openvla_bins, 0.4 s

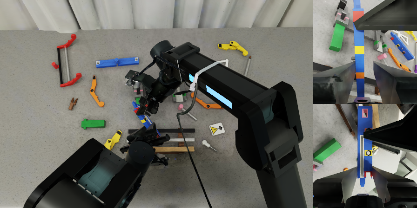R -48 19 672, -59 55 59, -24 57 -78, 27. L -20 70 689, 23 -58 78, 83 -30 -47, 26. Camera 761, 0 -38 -93

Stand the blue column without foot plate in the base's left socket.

128 114 126 143 111 131 0 122 138 113 128 128 128 79
